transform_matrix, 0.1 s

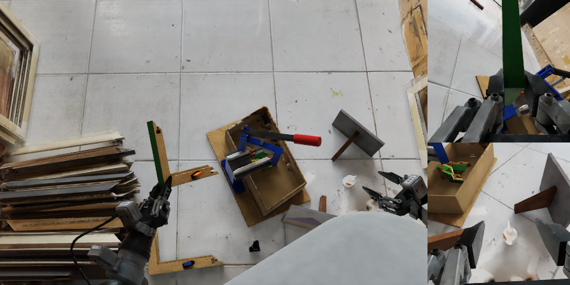R 168 -481 143, 80 14 -59, 19 -98 2, 60. L 405 -18 235, 65 -72 -21, -46 -61 65, 20. Camera 105 27 1190, 32 -18 -93, -50 -87 0
right matrix: 0.572 0.189 0.798 0.168 0.126 -0.982 0.143 -0.481 0.810 0.019 -0.586 0.143; gripper: 0.060
left matrix: 0.598 -0.462 0.655 0.405 0.324 -0.608 -0.725 -0.018 0.733 0.645 -0.214 0.235; gripper: 0.020

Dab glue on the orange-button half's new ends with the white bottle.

right matrix: 0.535 0.128 0.835 0.163 0.082 -0.992 0.099 -0.489 0.841 0.015 -0.541 0.111
left matrix: 0.734 -0.154 0.662 0.405 0.564 -0.404 -0.720 -0.015 0.378 0.902 -0.209 0.234; gripper: 0.000
